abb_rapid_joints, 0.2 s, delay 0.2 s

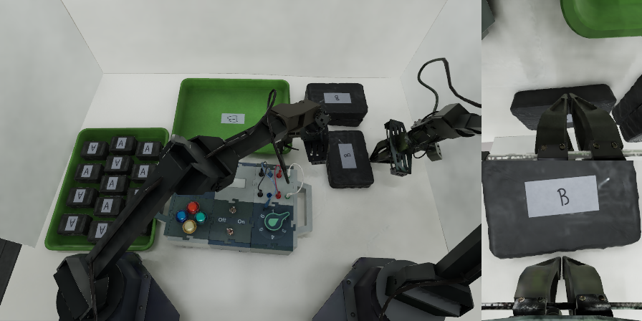R joints -22 26 27 26 42 52, 356 -364 29, 6 32 -95, 100 -9 3, 0. L joints -49 59 -41 -16 57 -127, 373 -216 44, -1 -37 -93, 100 -9 2, 0. Camera -3 0 746, 44 3 -90, 1 -100 -2
T_ROB_R: MoveAbsJ [-22.2,26.0,26.8,26.3,42.3,52.5], vmax, fine, tool0;
T_ROB_R: g_MoveTo 0.0;
T_ROB_L: MoveAbsJ [-49.0,59.1,-41.4,-16.3,56.9,-127.2], vmax, fine, tool0;
T_ROB_L: g_MoveTo 0.0;

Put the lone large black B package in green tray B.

T_ROB_R: MoveAbsJ [-22.2,26.1,27.0,26.5,42.2,52.0], vmax, fine, tool0;
T_ROB_L: MoveAbsJ [-49.1,60.7,-41.8,-16.3,56.8,-127.1], vmax, fine, tool0;
